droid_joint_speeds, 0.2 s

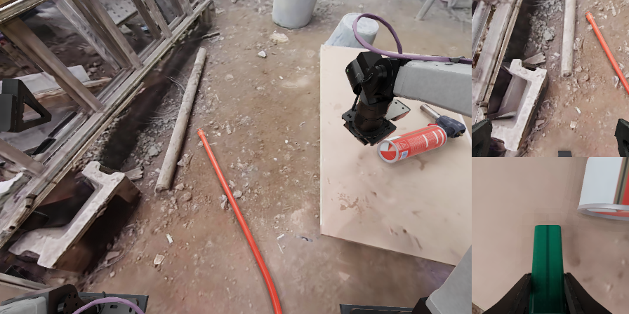R joints 8 120 90 -54 20 66, 424 -312 63, 15 -33 -93, -86 -50 4, 22. L joints 14 75 91 -79 5 12, 276 362 300, 47 2 -88, 1 -100 -1, 90. Camera 65 6 553, 51 3 -86, 4 -100 -2

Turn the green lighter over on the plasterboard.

[-0.27, -0.26, -0.18, -0.29, -0.62, -0.16, 1.00, 0.00, 0.00, 0.00, 0.00, 0.00, 0.00, 0.00]
